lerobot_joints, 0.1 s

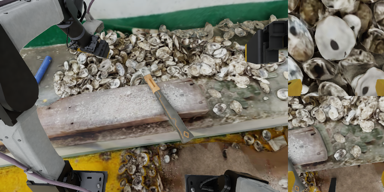R joints -12 77 97 -84 -6 -12, 273 -270 303, 45 1 -89, 3 -100 0, 94. L joints 0 120 100 -55 5 16, 466 216 95, 27 -8 -96, -29 -96 0, 78. Camera 50 -7 545, 44 3 -90, 3 -100 -2
{"right_j1.pos": -11.9, "right_j2.pos": 76.8, "right_j3.pos": 96.8, "right_j4.pos": -84.1, "right_j5.pos": -5.6, "right_j6.pos": -12.0, "right_grip.pos": 100, "left_j1.pos": -0.4, "left_j2.pos": 119.9, "left_j3.pos": 100.3, "left_j4.pos": -55.2, "left_j5.pos": 5.2, "left_j6.pos": 15.8, "left_grip.pos": 83}

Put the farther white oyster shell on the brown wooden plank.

{"right_j1.pos": -11.9, "right_j2.pos": 76.8, "right_j3.pos": 96.8, "right_j4.pos": -84.1, "right_j5.pos": -5.5, "right_j6.pos": -12.0, "right_grip.pos": 100, "left_j1.pos": -0.9, "left_j2.pos": 120.2, "left_j3.pos": 102.0, "left_j4.pos": -55.1, "left_j5.pos": 5.6, "left_j6.pos": 16.5, "left_grip.pos": 82}
